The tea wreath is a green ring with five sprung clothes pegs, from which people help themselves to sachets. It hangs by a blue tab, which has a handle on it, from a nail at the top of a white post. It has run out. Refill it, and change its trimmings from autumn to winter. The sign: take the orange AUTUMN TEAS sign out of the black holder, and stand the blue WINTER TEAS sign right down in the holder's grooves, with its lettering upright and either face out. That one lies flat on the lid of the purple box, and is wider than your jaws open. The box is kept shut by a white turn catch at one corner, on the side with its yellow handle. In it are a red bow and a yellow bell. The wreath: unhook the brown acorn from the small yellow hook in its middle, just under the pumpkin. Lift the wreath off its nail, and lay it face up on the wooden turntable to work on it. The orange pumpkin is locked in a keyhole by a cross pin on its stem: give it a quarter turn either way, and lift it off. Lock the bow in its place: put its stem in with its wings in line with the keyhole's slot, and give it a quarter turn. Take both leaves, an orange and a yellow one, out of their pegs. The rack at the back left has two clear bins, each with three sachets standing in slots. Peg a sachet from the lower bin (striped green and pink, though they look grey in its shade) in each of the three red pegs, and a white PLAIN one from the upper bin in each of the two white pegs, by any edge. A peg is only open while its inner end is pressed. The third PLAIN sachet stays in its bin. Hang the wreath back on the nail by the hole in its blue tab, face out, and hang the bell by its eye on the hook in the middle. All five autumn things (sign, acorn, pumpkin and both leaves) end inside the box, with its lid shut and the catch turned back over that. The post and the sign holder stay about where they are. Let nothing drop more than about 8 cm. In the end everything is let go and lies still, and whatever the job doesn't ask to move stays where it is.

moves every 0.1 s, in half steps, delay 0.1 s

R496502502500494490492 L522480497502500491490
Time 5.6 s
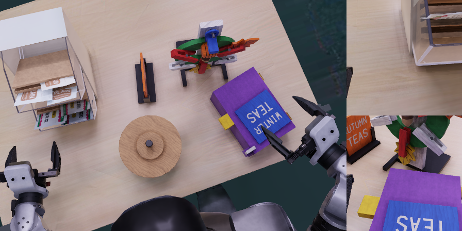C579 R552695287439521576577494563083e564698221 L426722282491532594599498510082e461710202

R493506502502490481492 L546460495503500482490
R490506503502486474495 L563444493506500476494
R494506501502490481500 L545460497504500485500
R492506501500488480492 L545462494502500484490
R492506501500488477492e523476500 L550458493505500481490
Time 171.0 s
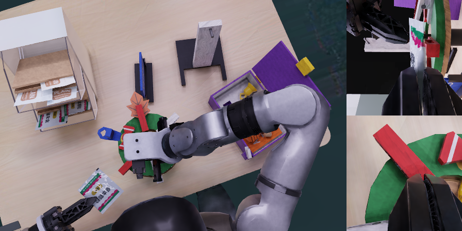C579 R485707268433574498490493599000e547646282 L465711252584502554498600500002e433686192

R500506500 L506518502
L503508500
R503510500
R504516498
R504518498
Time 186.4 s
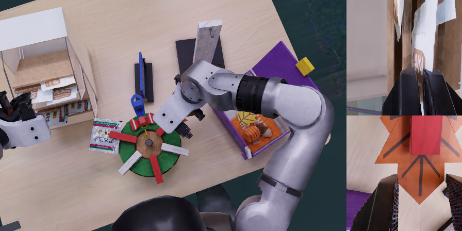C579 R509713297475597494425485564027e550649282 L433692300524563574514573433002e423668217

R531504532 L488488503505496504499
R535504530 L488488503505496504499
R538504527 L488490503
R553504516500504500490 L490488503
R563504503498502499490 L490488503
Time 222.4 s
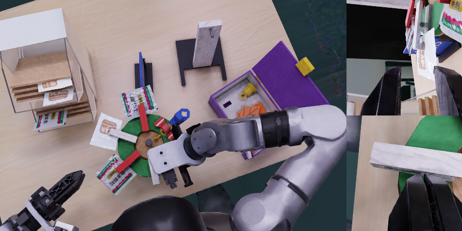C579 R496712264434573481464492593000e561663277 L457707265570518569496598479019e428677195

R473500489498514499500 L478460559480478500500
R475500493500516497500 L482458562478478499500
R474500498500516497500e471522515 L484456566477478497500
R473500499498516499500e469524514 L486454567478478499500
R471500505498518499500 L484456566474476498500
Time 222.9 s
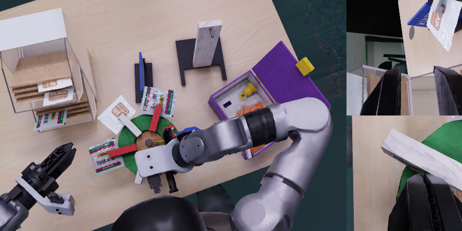C579 R490712262433573488474492596000e555666281 L454699278560530574498593464019e425668200

R469502511500522497500 L480456565472472501500
R474502508501518498500 L481466551476476502500
R488500506501510498500 L477472543475472503500
L471468541474468508500
R506486502501498498500 L467460543474462510500
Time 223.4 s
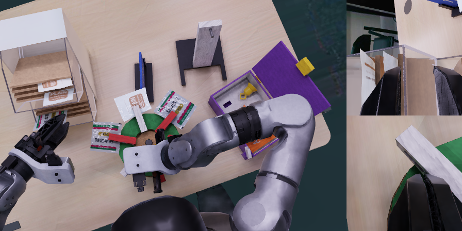C579 R485712263432573496486493599000e550668283 L451691289547544577504586449019e424665206

R510472503501494498500 L461464538475458513500
R511470509500496500500 L463472532476462512500
R508476506 L465480526480466510500
R504484508498500499500 L465486519483472509500
R502488507 L468488516488476509500
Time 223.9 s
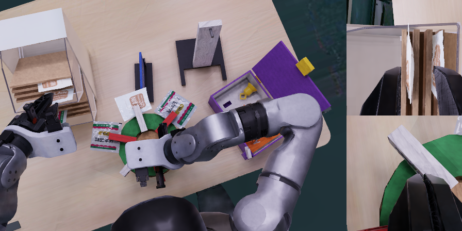C579 R486707265432573496485492599000e552665283 L447684296527559576511576437019e423664214

R500494510501502498500 L474490510495484506500
R500496513500504500500 L480492507499490504500
R497496513 L485490503503494502500
R497496513500504500500 L488486506505496504500
R497496513501504498500 L490484507506496502500
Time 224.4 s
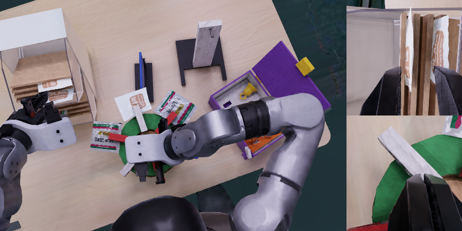C579 R486706267432573496487493599000e552664283 L444684296520565574514572432019e423663218

R497496513501504498500 L488484506506496502500
R499496512 L488484506506496502500
R499498504 L490484507506496502500
L490484507506496502500
L490484507508496503500
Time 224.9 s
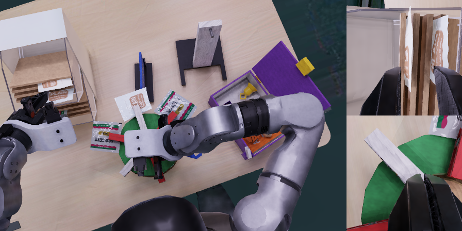C579 R486706269433574498490493599000e552663283 L444684296520565574514572432019e423663218

L488484506508496503500
L488484506508496503500
L488482506506496502500
L488480506508496503500
L488482506506496505500
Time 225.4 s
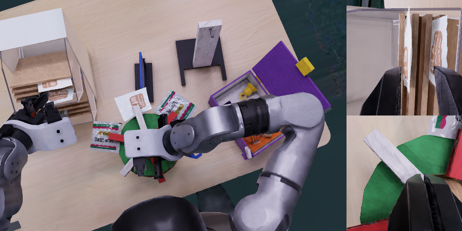C579 R486706269433574499489492599000e552663283 L445685296520565574514572432019e423664218

L488480506508496503500
L487482507506496502500
L487482507506496502500
L488482506506496502500
L488482506508496503500
L490482507508496503500
L490482507508496503500
L487482507508496503500
L487480507508496503500
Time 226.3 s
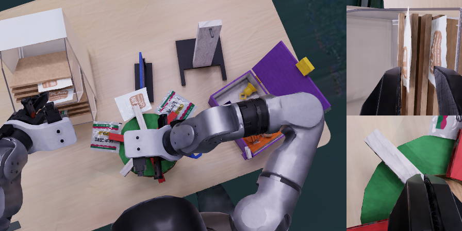C579 R486706269433574499489492599000e552663283 L445685296520565573514572432019e423664218

L487480507508496503500
L488482506508496503500
L488482506508496503500
L488480506508496503500
L487480507508496503500
L487480507508496503500
L487480507508496503500
L488480506508496503500
L489490517508496503500
L492500527505496504500
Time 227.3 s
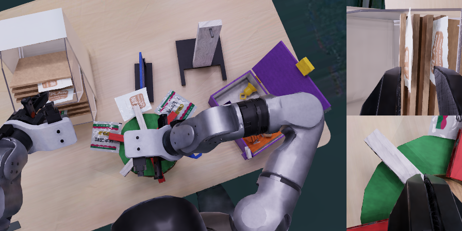C579 R486706269433574499489492599000e552663283 L445684297520564574514573433019e423664218

L492502524
L490508520
L491508518
L494508521
L492502517
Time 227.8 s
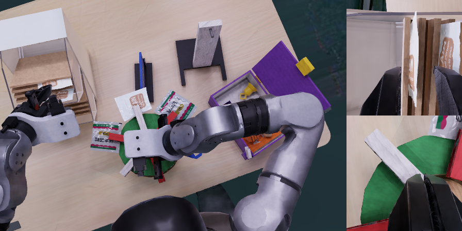C579 R486706269433574499489492599000e552663283 L445687300520564574513573433019e423666222

L492500517504498501495
L494498518504498501495
L495500519
L495500519505498504500
L495496514505498504500
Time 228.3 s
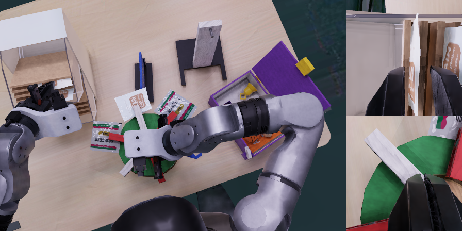C579 R486706269433574499489492599000e552663283 L445689303520564574514573433015e423668224

L493492510505498504500
L494490505
L494488505
L494488505
L492488507
L494488505
L494488505
L494490505
L494490505
L494490505
L494490505
L494490505
L494490505
L494490505
L494490505
L494490505
L494490505
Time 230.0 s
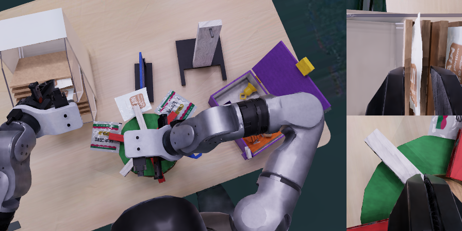C579 R486706269433574499489492599000e552663283 L445690304519564574513573433015e424668225

L496492505
L498494503
L499494502
L500494500
L500494500
L500496500
L499496502
L499496502
L497496500
L499496502501500498485
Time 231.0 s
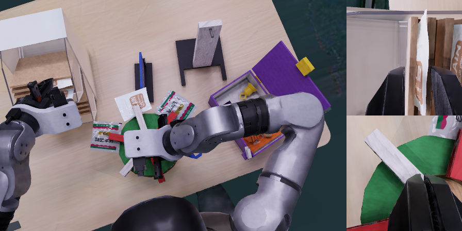C579 R486706269433574499489492599000e552663283 L444689305518564575513574434015e424668225

L499496502501500498485
L500496500501500498495
L500496500
L500496500
L499496502
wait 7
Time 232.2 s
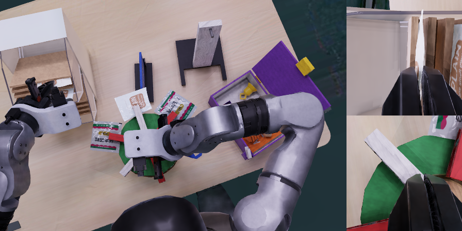C579 R486706269433574499489492599000e552663283 L444689305519563575514574434002e424668225

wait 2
L502498491
L504496485
L505484471
L508472463
L503466457
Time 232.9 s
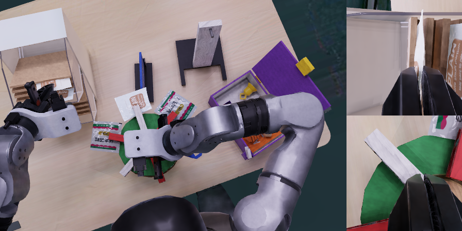C579 R486706269433574499489492599000e552663283 L445687302519562576514575435002e423667222

L499464456
L473466454
L454468452500500500499
L457474464
L486488469519504502499
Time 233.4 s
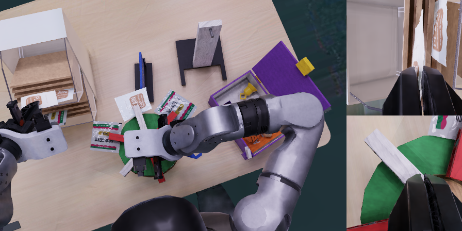C579 R486706269433574499489492599000e552663283 L439681292517564575514574434002e423662211

L510508467533506500499
L529514462545510504499e510602435
L535472474572510505499e517660432
L514492468560502521499
L526526460548504517499
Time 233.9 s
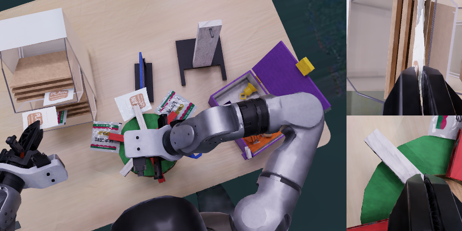C579 R486706269433574499489492599000e552663283 L441685285520542589517588455002e427673196

L532536459545508514499
L537540458541512512499
L543548457535518510499
L544550456531522506499
R500506497 L547552455523526503499
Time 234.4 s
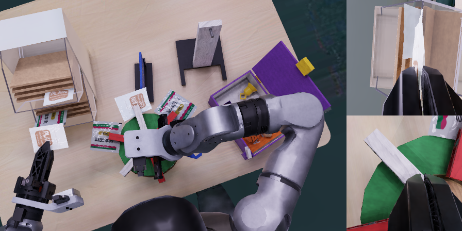C579 R486706269433574499489492599000e552663283 L444689277520510597508599488002e440687184

R498512493 L547552455519530502499
R497516490 L544550456513534500499
R500520487 L544550456508538499499
R502514491 L544546456501542498499
R501508496 L544546456497546500499
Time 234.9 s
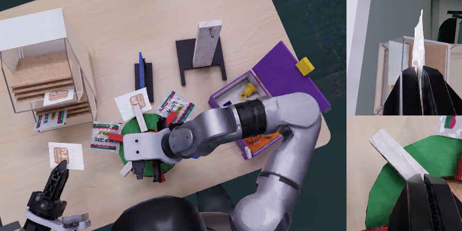C579 R485708268433574498489493599000e551665283 L451697270540495592503600504002e443690183

R502514497 L543544455494548501499
R504522495 L543544455492548501499
R505528494 L541544453489550501499
R505528494e505530494 L541544453489550501499
R508526493e505526494 L537544452489548501499
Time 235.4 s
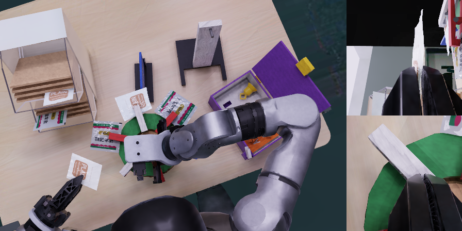C579 R485710268432573499490492599000e551667283 L459703262568497573500600504002e438690189

R506516495 L535542454489544501499
R509514492 L528534461489534501499
R509514492 L525532471490524500499
R509514492 L520530480491514498499e490488507
R510514493 L518528486493510500499e491488505
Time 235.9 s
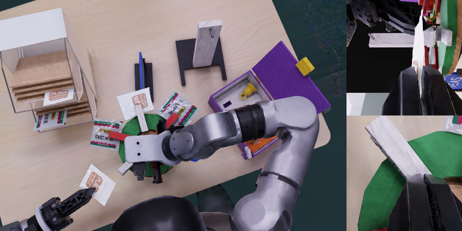C579 R484711268431572500491491599000e552669282 L464709256584500555498600502002e434690195

R510514493 L515524487493508500499
R509514492 L516518489495508496499
R510514493 L514520488494508498499
R512514491 L514520488494506498499
R510514490 L514518488494506498499
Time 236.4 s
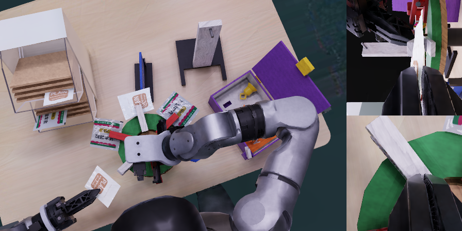C579 R484711268431572500490491599000e552669282 L466713255586502551497600501002e433689197

R509514492 L511514489494504498499
R510514493 L510510490494504498499
R512514491 L510506490495504496499
R512514491 L510506490495504496499
R512514491 L510506490495502496499
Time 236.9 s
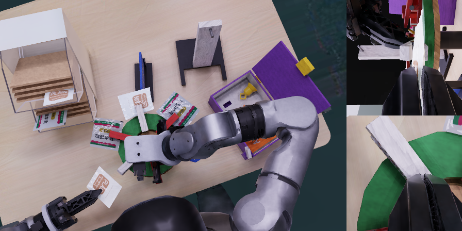C579 R484711268431572500490491599000e552669282 L467714255587502550497600501002e433690197

R512514491 L509506492
R512514491 L509504492e497492498
R512514491 L507504490e494492498
R512514491 L507504490
R512514491 L509504492495502496499
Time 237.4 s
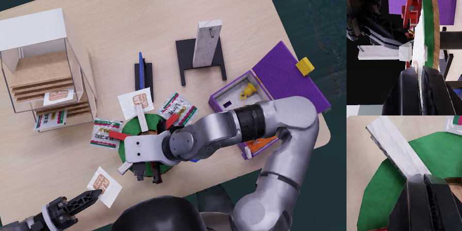C579 R484711268431572500490491599000e552669282 L467714255587502550497600501002e433689197

R512514491 L507504490495502496499
R510512493 L507504490
R512514491 L507504490
R512514491496500495500 L507504490
R512514491 L507504490494504498499
R510514490 L507504490496504499499
R510514493496500495500 L507504490494504498499
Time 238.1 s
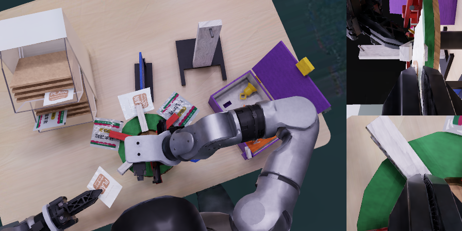C579 R484711268430572500491491599000e552669282 L467714255587502550497600501002e433689197

R510514493496498495500 L509504489495502496499
R510514493496498495500 L509506489495502496499
R510514493496498495500 L507504490
R512514491496500495500 L507504490
R512514491496500495500 L509506489494502498499
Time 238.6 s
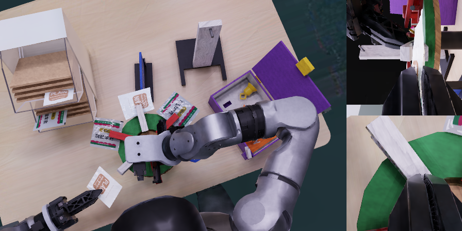C579 R484711268430572500491491599000e552669282 L467714255587502550497600501002e433689197

R512514491496500495500 L509506489494502498499
R510514493498498493500 L507504490494502498499
R510514493498498493500 L507502490
R510514493498498493500 L507502490
R510514493496500495500 L506502492
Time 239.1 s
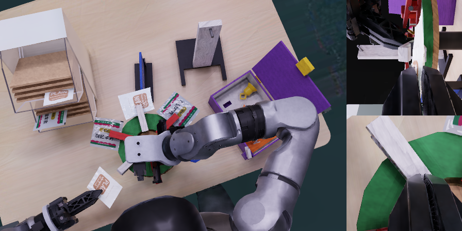C579 R484711268430572500491491599000e552669282 L467714255586502550497600500002e433689197

R510512493496500495500 L504502495498502499499
R510512493498500493500 L504502495
R510514493498498493500 L502502497
R512514491496498495500 L502504494497500500499
R510514493496498495500 L502504494
R512514491496498495500 L503504492
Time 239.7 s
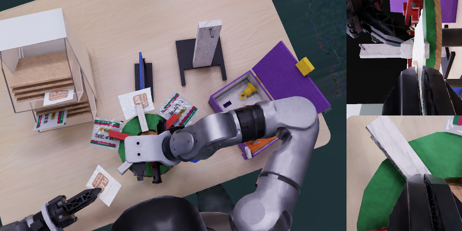C579 R484711268430572501491491599000e552669282 L466714256586502551497600502002e432689198

R512514491498498493500 L505504494
R512514491498498493500 L505504494
R512514491496498495500 L505504494e494490498
R510514493498498493500 L506504492
R512514491498498493500 L507504490
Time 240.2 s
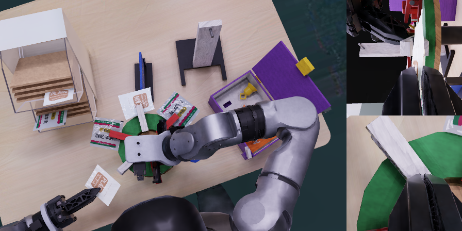C579 R484711268430572500491491599000e552670282 L466714256586502551496600502002e432689198

R512514491498498493500 L509504492
R510514493496498495500 L507504490
R510514493496498495500 L507504490
R510514493496498495500 L507504490
R512514491496500495500 L507504490
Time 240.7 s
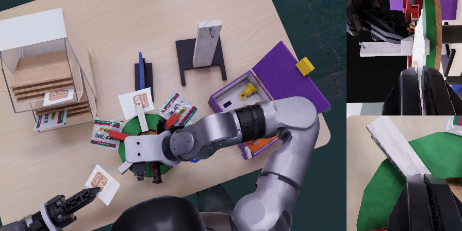C579 R484711268430572500491491599000e552670282 L466714256586502551496600503002e432688198

R512514491496500495500 L507504490
R512514491498500493500 L506504492
R510514493498498493500 L504502495
R512514491498498493500
R512512491496498495500
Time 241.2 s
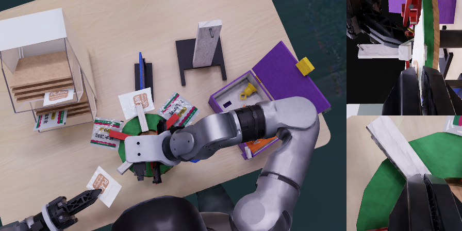C579 R484711268430571501491490599000e552670282 L466714255586502550497600501002e432688198

R510512493498498493500
R510514493498498493500 L506504502
R510514493498498493500 L511506506497504498499
R510514493496500495500 L511504506
R510514493496500495500 L510504507
R510514493496500495500 L511504509
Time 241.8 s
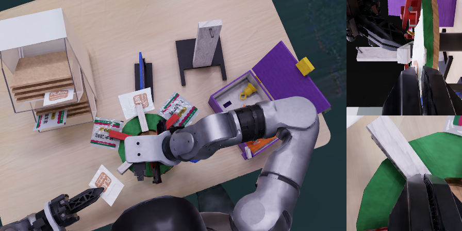C579 R484711268430572501491490599000e552670282 L468715256587503549497600500002e432689199

R510514493498498493500 L510500513
R510514493496498495500 L510498513
R510514493496498495500 L513498513
R510512493496498495500 L513500513
R512514491496500495500 L513498513
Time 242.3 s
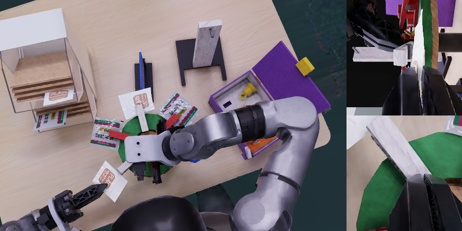C579 R484711268430571500491490599000e552670282 L469715258587503549497600499002e432690200

R512514491496500495500 L513498513
R512514491498500493500 L513498513
R512514491498498493500 L513498513
R512514491498498493500 L515498514
R512514491496498495500 L513498513
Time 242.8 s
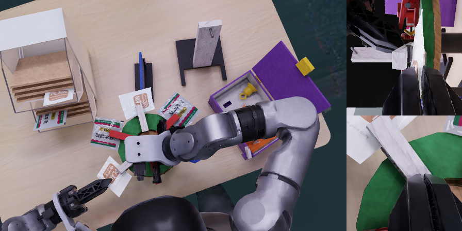C579 R484711268430571501491490599000e552670282 L472715261587503549497600499002e433692202

R510514493498498493500 L510498507
R510512493498498493500 L505498504
R512514491496498492500 L503498502
R512514491496498495500 L503498502
R512514491496498495500 L503498502
